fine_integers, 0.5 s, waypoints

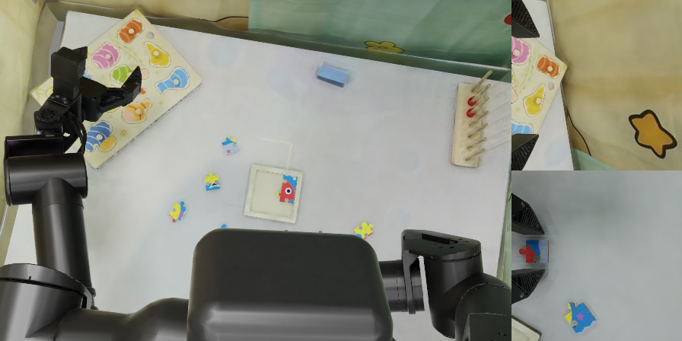R 125 6 20, 0 0 -100, 90 44 0, 41. L 474 341 147, 78 -19 -60, -24 -97 0, 103. Camera 107 19 1331, 15 2 -99, 13 -99 0
12519,610,2014,-16617,-26640,29,4137,47377,34090,14732,26941,-3226,13516,10300

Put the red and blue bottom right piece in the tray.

12488,394,1189,-16720,-26585,35,1276,47377,34090,14732,26941,-3226,13516,10300
